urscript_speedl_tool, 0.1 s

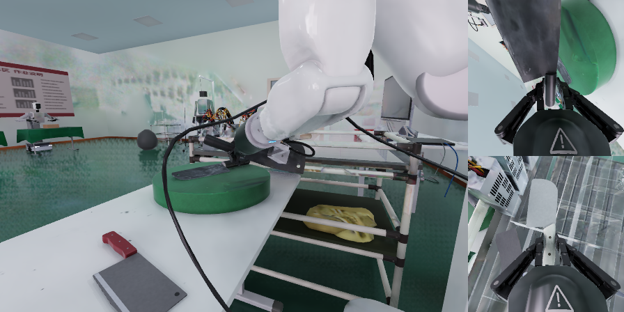R 252 87 1305, -54 84 8, 16 0 99, 27. L -4 100 651, -25 29 92, -32 87 -37, 31. Camera 306, 0 19 98, 100 2 0

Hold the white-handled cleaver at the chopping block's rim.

speedl(in_tool([-0.113, -0.043, -0.100, 0.12, -0.13, -0.26]), a=5) # right
rq_move(255) # right
speedl(in_tool([0.000, 0.000, 0.000, 0.00, 0.00, 0.00]), a=5) # left
rq_move(255) # left
